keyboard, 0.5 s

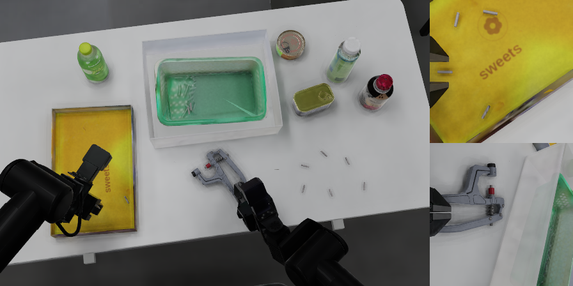R 64 1346 260, -38 65 66, 87 0 50, 2. L -299 1317 219, 6 99 10, 86 0 -51, 24. Camera 1368, 0 96 27, 100 0 0

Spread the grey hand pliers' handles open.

R> x1 L> d1 f1 s2 z2
